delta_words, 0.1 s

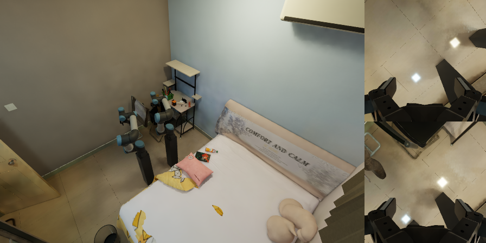R -420 1603 2081, 4 99 13, 100 -2 -9, 85. L -791 1614 1706, 1 100 3, 100 -1 -3, 85. Camera 2666, -1 67 74, 100 1 0

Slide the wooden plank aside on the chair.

R left 1 up 25 away 106 tipaway 14 cw 11 tipright 5 L right 0
